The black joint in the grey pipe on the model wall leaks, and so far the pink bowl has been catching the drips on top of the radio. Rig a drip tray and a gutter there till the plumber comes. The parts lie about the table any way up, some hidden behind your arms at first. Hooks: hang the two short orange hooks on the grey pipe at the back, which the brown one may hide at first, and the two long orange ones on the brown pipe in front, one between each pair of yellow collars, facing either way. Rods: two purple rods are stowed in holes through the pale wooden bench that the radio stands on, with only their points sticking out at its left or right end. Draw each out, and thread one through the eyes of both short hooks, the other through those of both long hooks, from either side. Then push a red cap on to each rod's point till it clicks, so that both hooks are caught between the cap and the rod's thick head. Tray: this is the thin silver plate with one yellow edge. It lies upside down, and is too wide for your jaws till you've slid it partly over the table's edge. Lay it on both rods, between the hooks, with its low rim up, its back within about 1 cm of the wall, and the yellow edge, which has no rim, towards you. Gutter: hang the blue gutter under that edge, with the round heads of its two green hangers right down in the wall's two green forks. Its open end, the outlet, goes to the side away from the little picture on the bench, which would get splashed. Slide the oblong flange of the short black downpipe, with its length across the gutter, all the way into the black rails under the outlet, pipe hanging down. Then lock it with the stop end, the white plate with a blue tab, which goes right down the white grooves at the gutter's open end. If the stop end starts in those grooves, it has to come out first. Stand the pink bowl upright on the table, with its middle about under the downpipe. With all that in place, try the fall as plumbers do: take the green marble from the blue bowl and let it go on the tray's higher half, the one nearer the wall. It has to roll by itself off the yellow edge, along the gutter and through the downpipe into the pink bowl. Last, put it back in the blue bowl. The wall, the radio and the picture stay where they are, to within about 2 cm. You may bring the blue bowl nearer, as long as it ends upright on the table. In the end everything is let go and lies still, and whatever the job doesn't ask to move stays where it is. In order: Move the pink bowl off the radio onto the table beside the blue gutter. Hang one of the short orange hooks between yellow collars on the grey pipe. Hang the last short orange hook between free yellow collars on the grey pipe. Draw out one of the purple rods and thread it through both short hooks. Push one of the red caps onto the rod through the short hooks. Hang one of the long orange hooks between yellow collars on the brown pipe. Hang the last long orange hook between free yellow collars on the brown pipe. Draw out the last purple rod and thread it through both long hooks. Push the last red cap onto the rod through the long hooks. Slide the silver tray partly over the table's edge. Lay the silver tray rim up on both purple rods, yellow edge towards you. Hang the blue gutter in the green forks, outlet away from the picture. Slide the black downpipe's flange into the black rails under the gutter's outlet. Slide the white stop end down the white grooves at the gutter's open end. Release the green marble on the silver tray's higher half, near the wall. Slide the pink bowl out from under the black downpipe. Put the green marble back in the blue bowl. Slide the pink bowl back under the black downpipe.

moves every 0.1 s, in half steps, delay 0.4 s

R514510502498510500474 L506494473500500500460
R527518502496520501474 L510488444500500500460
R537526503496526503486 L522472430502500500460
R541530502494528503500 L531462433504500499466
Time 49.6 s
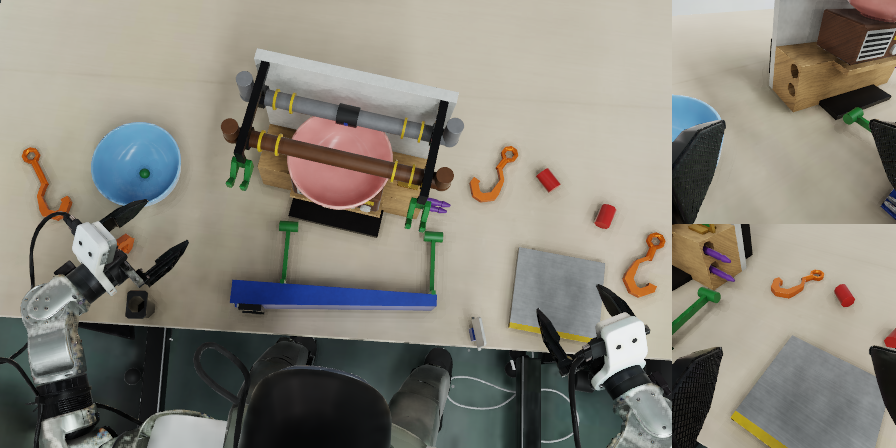C575 R577707280467537587593497537082e566694203 L446706306569517570572489431082e428699228

R543530504494530501500 L535460434504502499479
R529522502494520501500 L524472456502500500493
R536526501494526501500 L523476480508514499500
R549534501494534501500 L523480495510526499500
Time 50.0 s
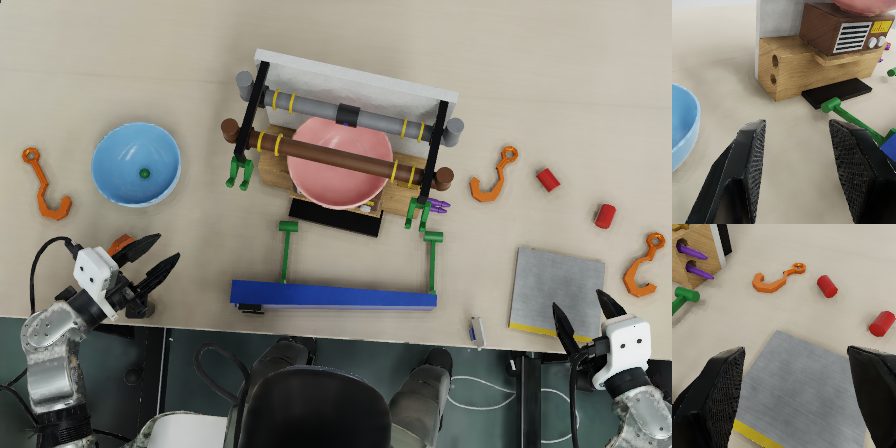C575 R583710281478538590597499524057e565695203 L449703295569518570572488431022e430697220

R561542503492542501500 L522486497512538498500
R563546503490544501500 L518494495510540499500
R563546501490544503500 L512498496510540503500
R563548501490544503500 L511500494511540505500
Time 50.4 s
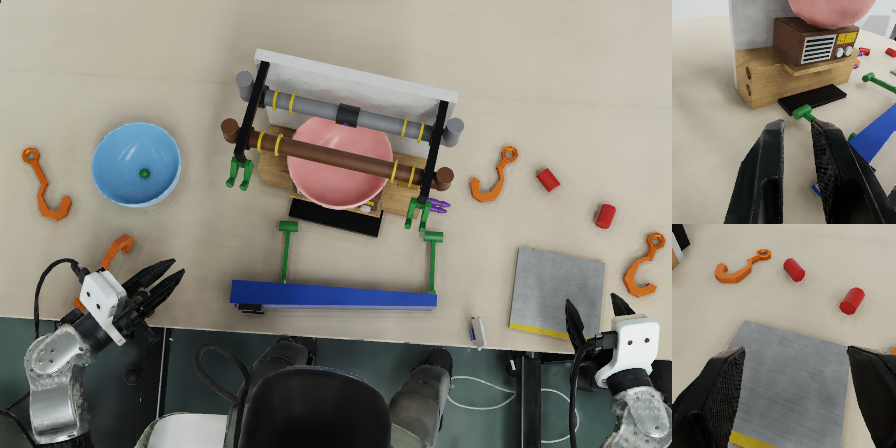C575 R590714282493540591600500507057e564697205 L454698290574514565567491426015e430696216

R565548501490544501500 L511500494513542508500
R563548499490544501500 L512502496514542510500
R550540497490536501500 L510502497514540512500e481478547
R538532499492526501500 L510502497514538512500e480472545
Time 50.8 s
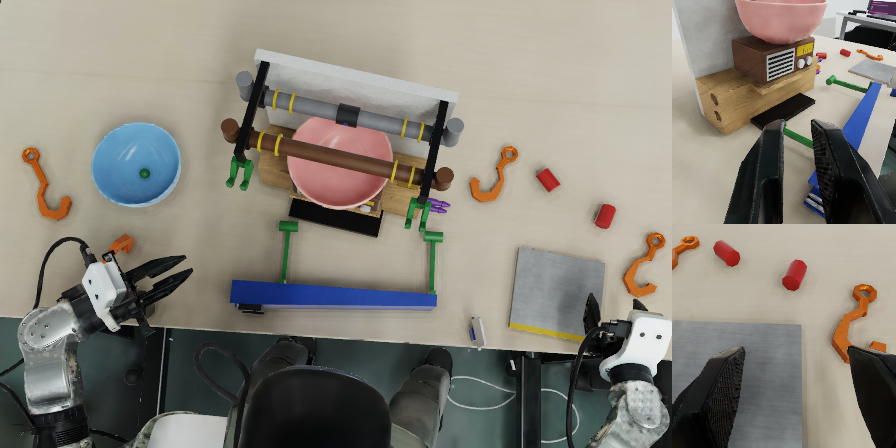C575 R601722283517544588598501480057e563701209 L457696290589510545546498411015e427696224

R520518499494514501500 L511498494516538512500
R506510499496506501500 L514496496518538514500
L512498496517536518500
L512498496517536520500
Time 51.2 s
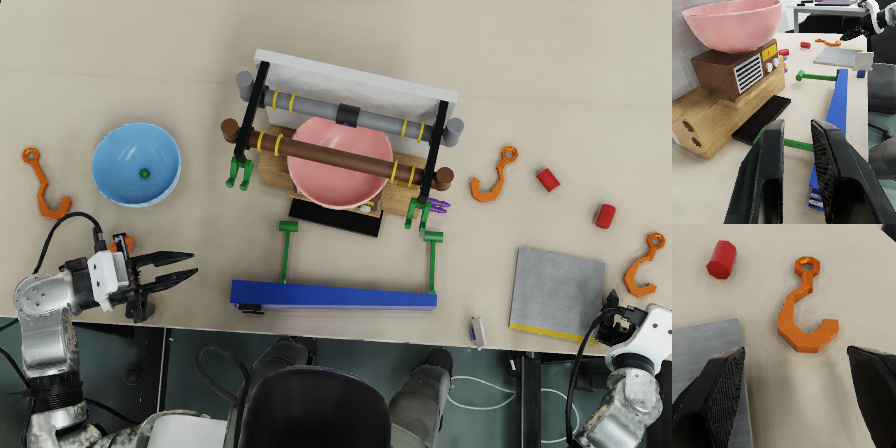C575 R610728283536548580591501458057e563703214 L460695289596514523521509403015e425694233

R497498505 L512496498519534518500
R497498505 L512496500519532518500
R498500502 L510498499519530520500
R498498502 L508500499519528521500
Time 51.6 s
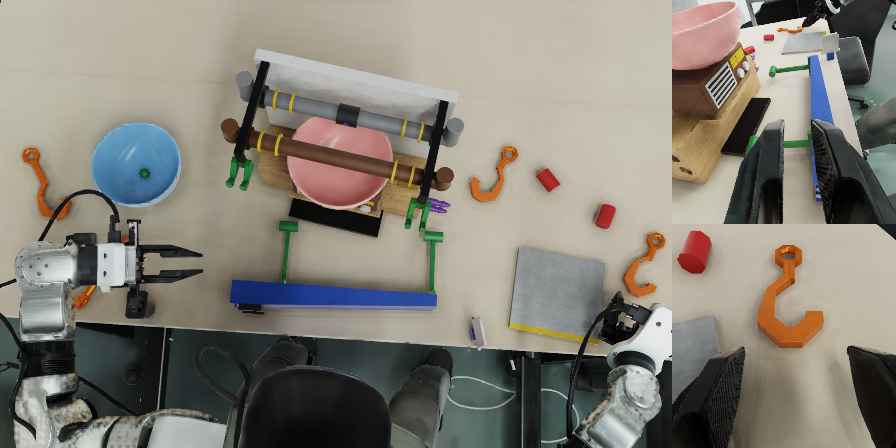C575 R612730283538550578590501455057e563704215 L462694289597523502496521402015e422687242

L508502499520526523500
L508504499518524526500
L506504499518522528500
L504506499521520533500
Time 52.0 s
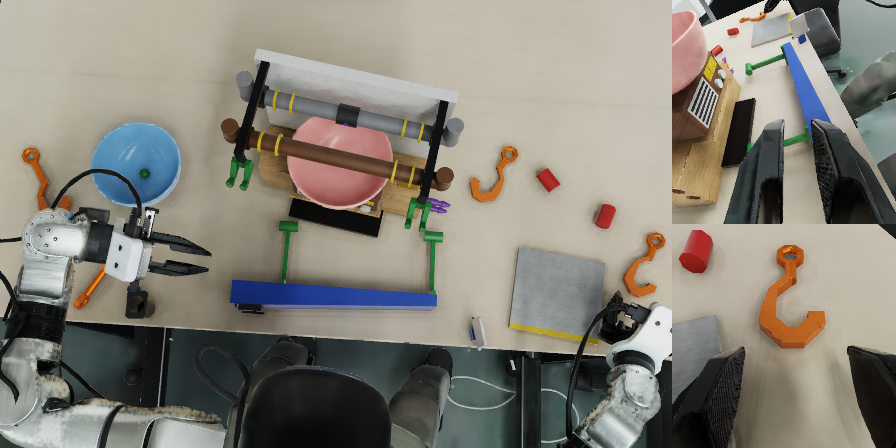C575 R611730283538550578590501456057e563704215 L465692289592537486473533409015e420675249

L504506499521518535500
L506502501523518535500
L507498505525516535500
L505498505527514534500
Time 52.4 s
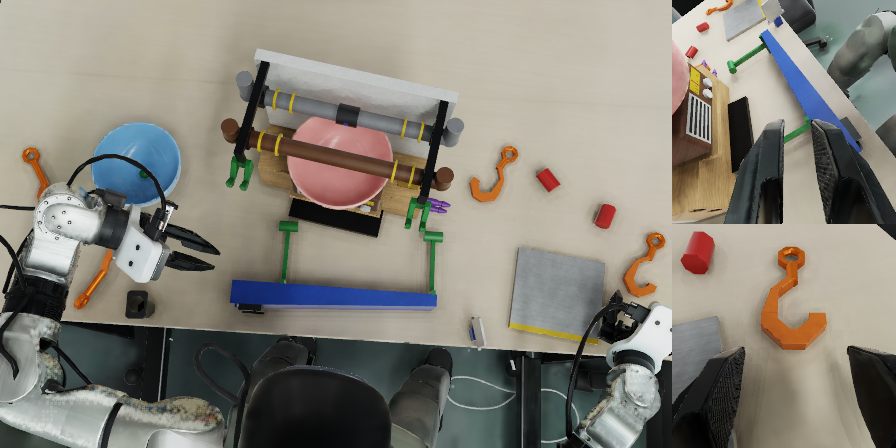C575 R611729283538550578590500456057e563704216 L467692289582553478454539420015e422669254

L505498505527510536500
L507494507529508536500
L507492509531506536500
L508492511531504536500e505474503
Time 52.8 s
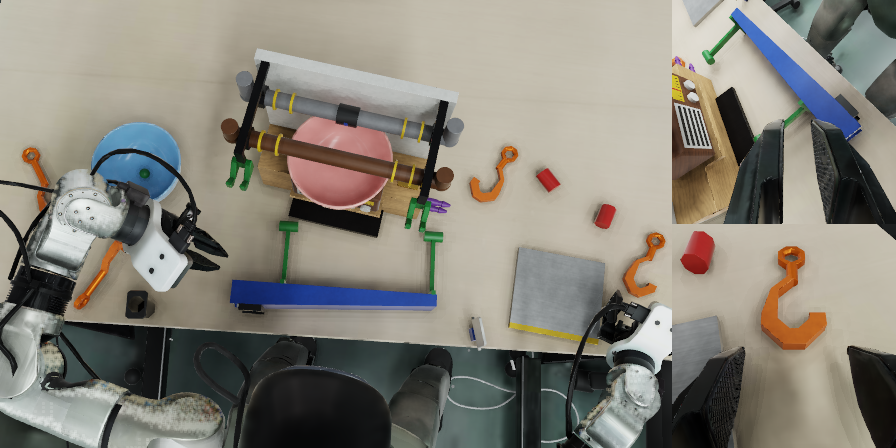C575 R611729283538550578590501456057e563704216 L469692288567571478437539433015e423666256

L508492511531500536500e507472503
L505498509529498536500
L505504507525494537500
L506496511529492534500
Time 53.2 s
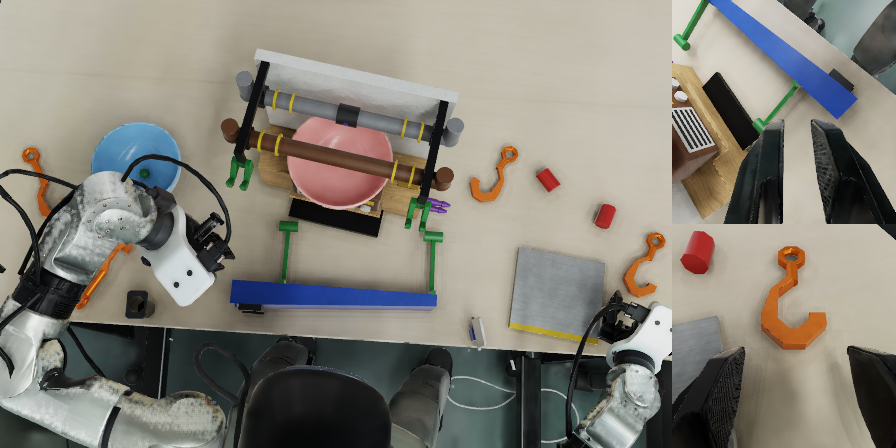C575 R611729283538550578590501456057e563704216 L471691288549587489425535445015e423663257

L506494513531490534500
L506492513531488534500
L508492513531486534500
L506498511529482534500
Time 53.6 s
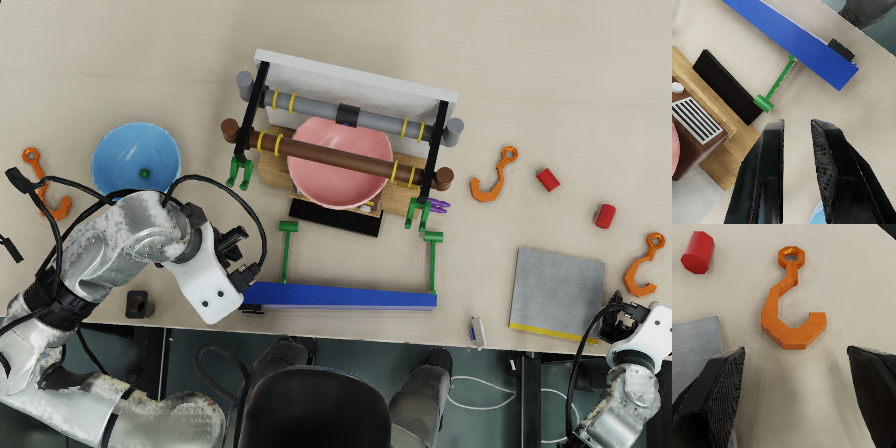C575 R611729283538550578590501456057e563704216 L473690288529596504417527451015e425659259

L522496525518484524500
L538488541510486513500
L539484545503488506500
L534480556504488501500
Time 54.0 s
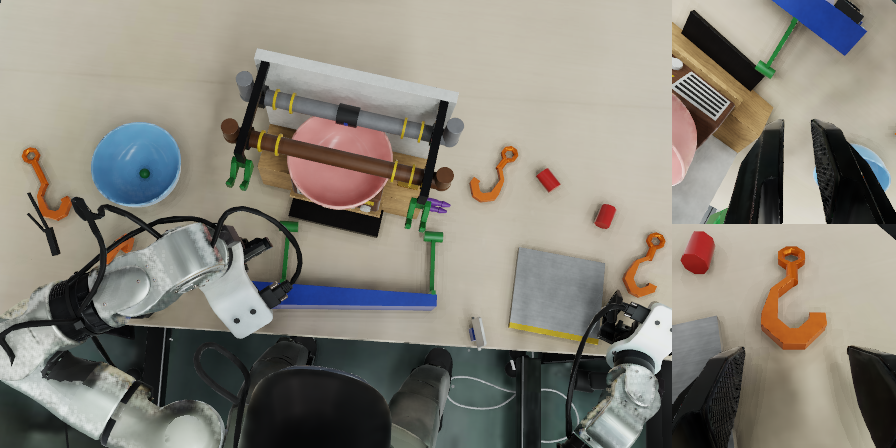C575 R611729283538550578590501456057e563704216 L475687290509596526414520453015e429654264

L531478562504492499500
L531478560504494499500
L524476553506496499500e534474509
L521478546506496499500e529472502
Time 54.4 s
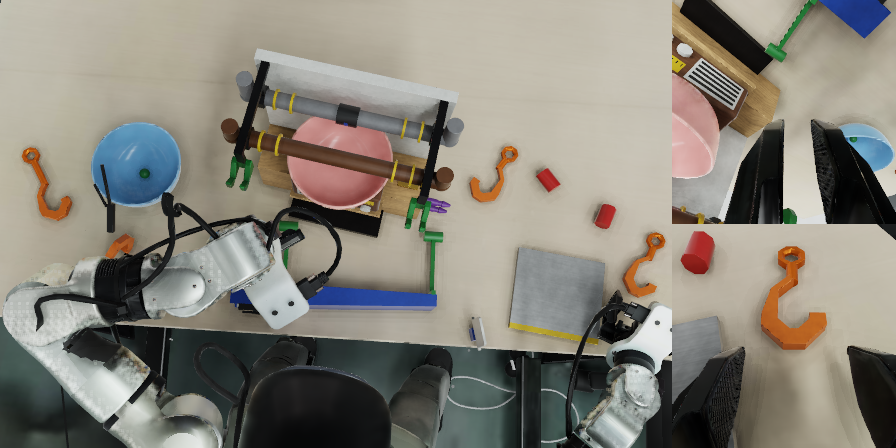C575 R611729283538550578590501456057e563704216 L482686295501596529415516450015e437649270

L518484538
L514492530
L512486527
L512484525506498497500e516480496
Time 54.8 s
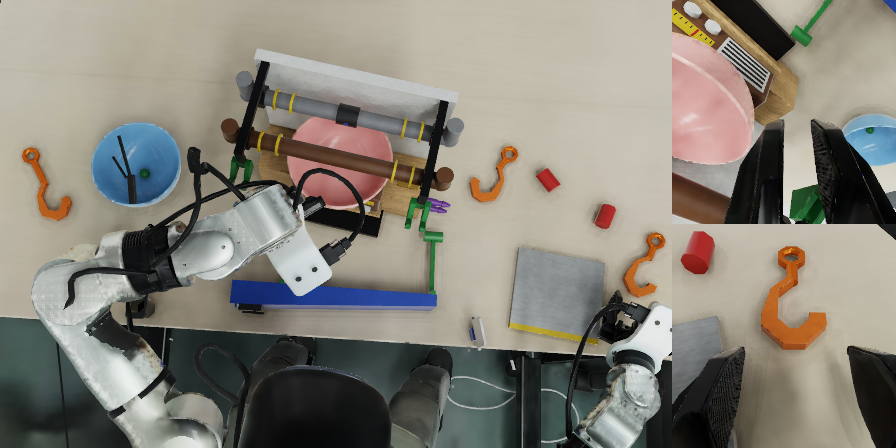C575 R611729283538550578590501456057e563704216 L487683304500595530415516450015e443646274

L511486523506498497500e517476493
L511486521
L511492521
L509486519
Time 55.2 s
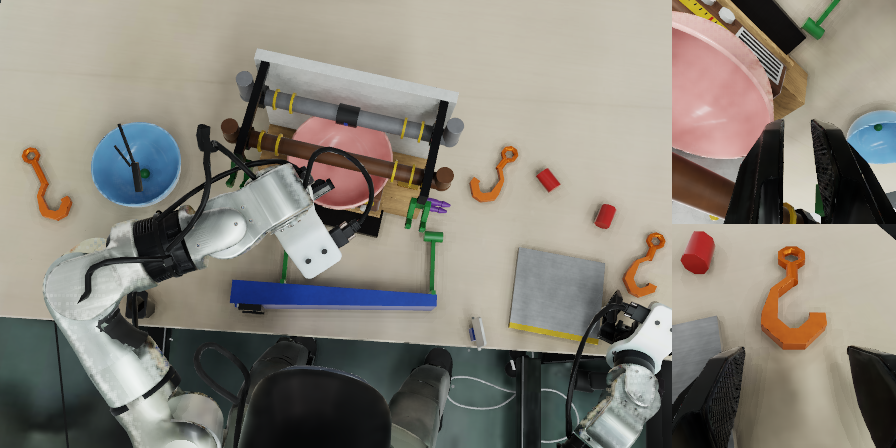C575 R611729283538550578590501456057e563704216 L489683307500596530415515450015e447644275

L506486513e509484495
L503488510e507484493
L503490508
L503492508
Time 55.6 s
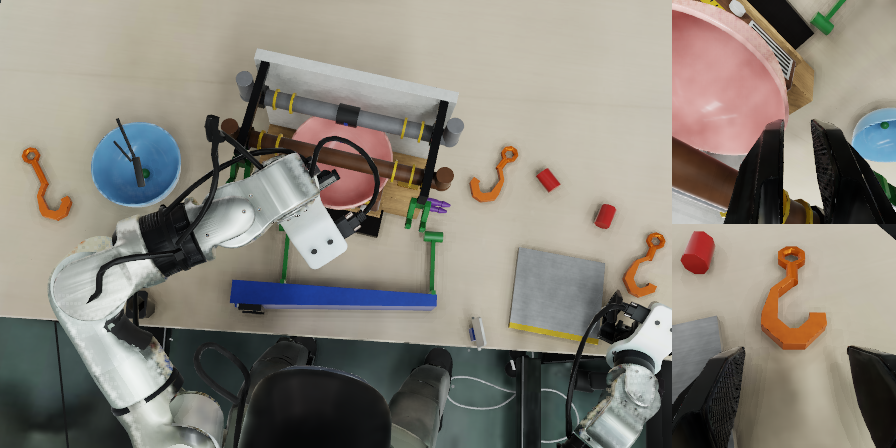C575 R611729283538550578590501456057e563704216 L490683310500596529415515449015e449642274

L505488507
L505488507
L503492506
L501496504
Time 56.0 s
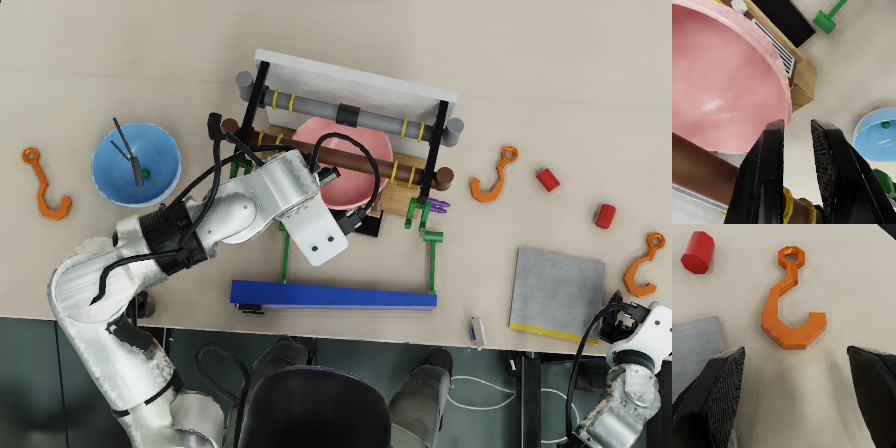C575 R611729283538550578590501456057e563704216 L490683310500596529415515449015e449641274

hold
hold
hold
hold
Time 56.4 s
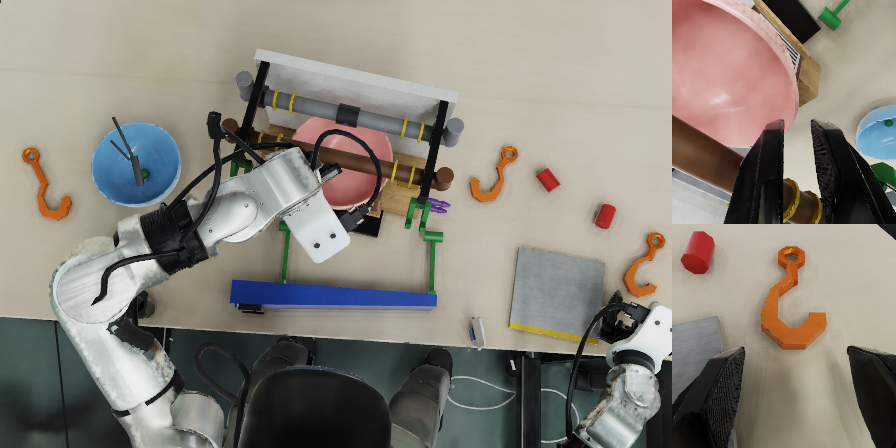C575 R611729283538550578590501456057e563704216 L491682311501595531416517449015e450641274

L498516502
L499528504498500500500
L499530504
L499526506
L501524506
L499524506e506496499
L499520504e506492497
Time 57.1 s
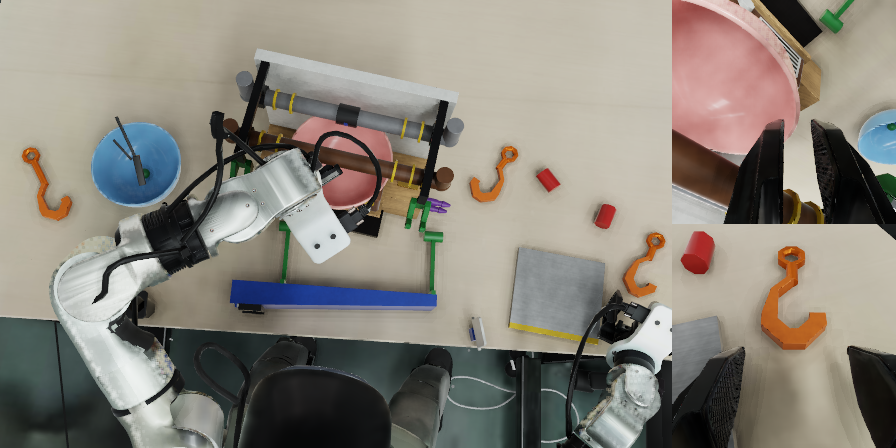C575 R611729283538550578590501456057e563704216 L491685311501595530416517449015e450641274

L498520502
L500522500
L502520502
L500516500
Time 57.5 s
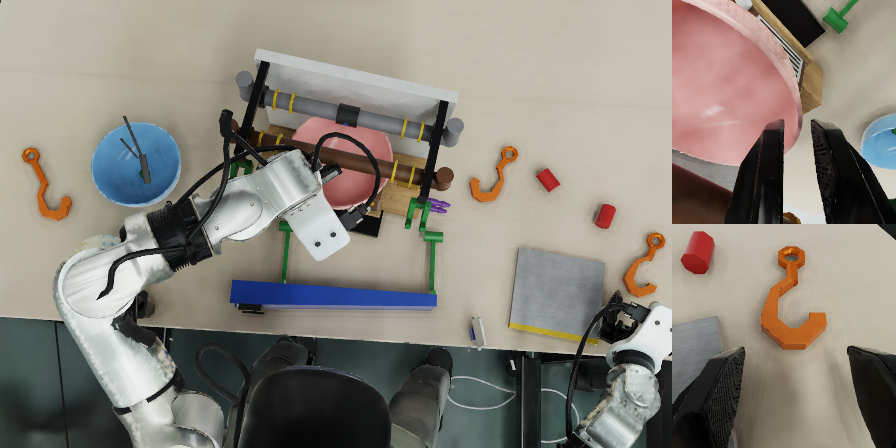C575 R611729283538550578590501456057e563704216 L491688313501595532416518449015e450642275

L500510500
L500504498
L498504500498500500485
L500504500498500500485
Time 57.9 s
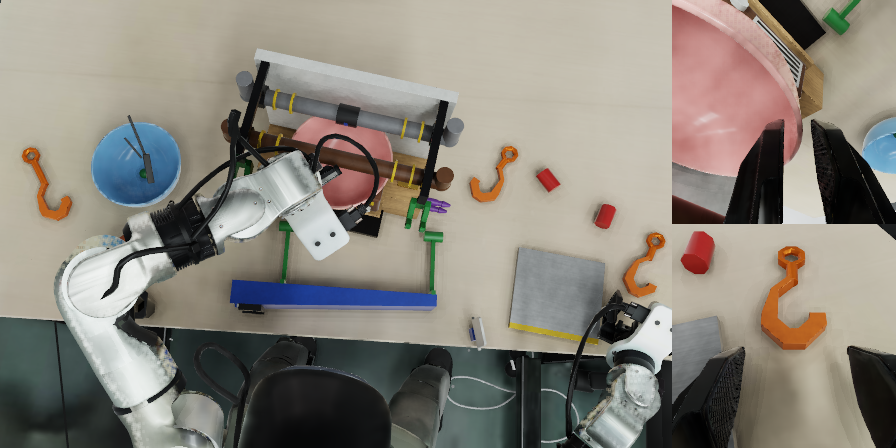C575 R611729283538550578590500456057e563704216 L491691313501595530416517449015e451642275

L500504498
L500504498
L500504498
L500504498
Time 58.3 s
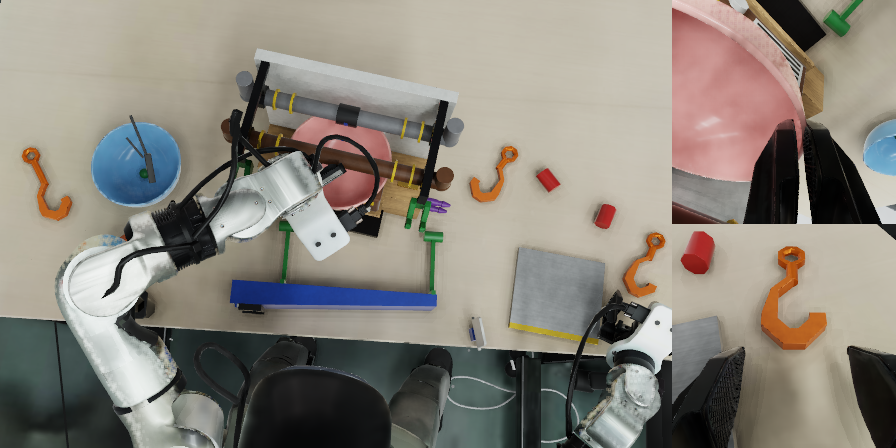C575 R611729283538550578590500456057e563704216 L491691313501595530416517449005e451642275

L500504498
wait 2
L500504498
hold
L500504498
hold
L497494490
L495484480
L490484459
L488488443
L486494433
L488494431
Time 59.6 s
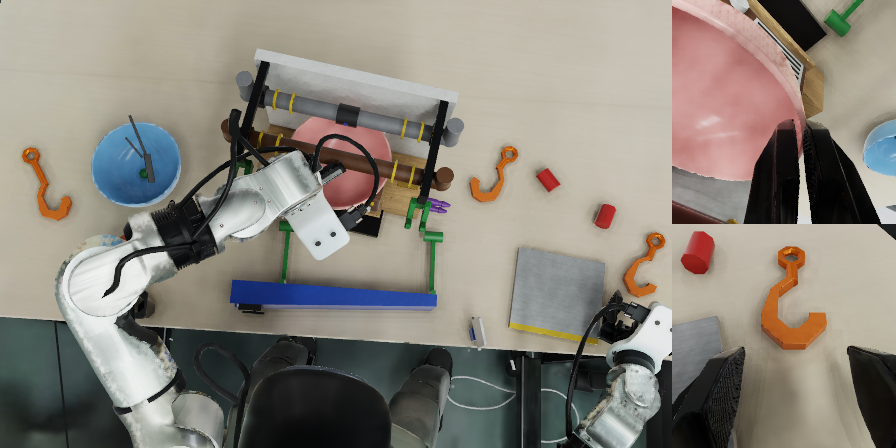C575 R611729283538550578590500456057e563704216 L490690312501595530416517449005e449641274

L484498432
L478504434
L462520443
L449530453
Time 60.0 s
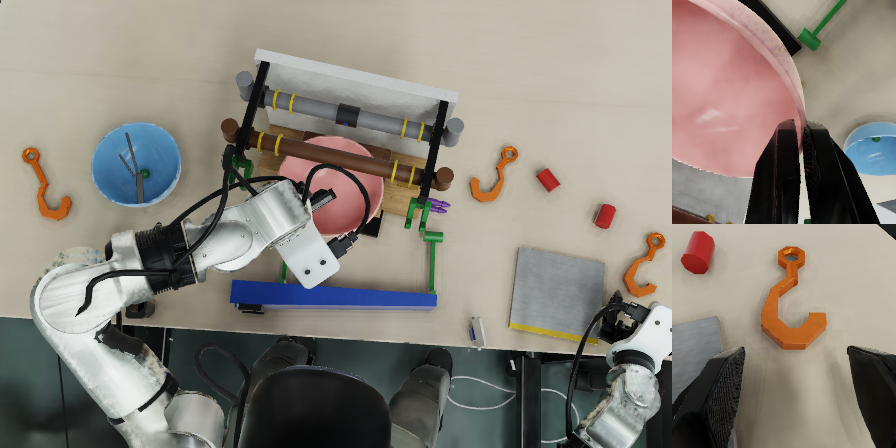C575 R611729283538550578590500456057e563704216 L487689302500596529416516449004e445640270

L448534463
L445540484
L441546500
L439550509
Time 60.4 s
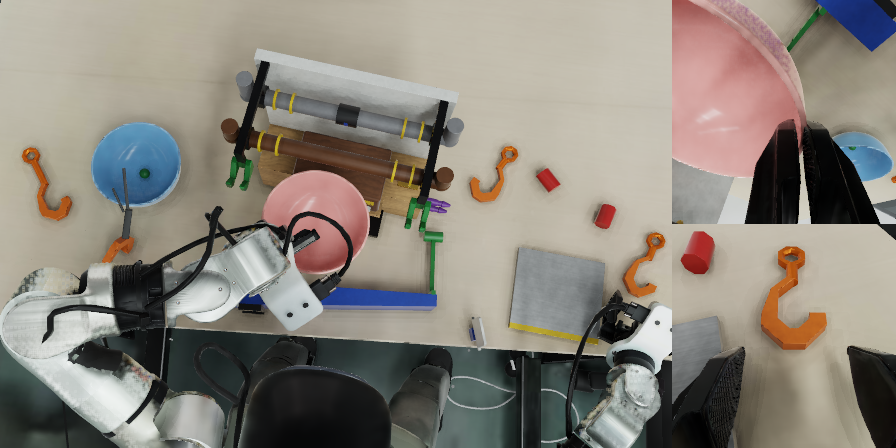C575 R611729283538550578590500456057e563704216 L481692291501596528416516448004e437641264

L441550514505506503497
L442550518503506504497
L446544520503504504497
L447544528
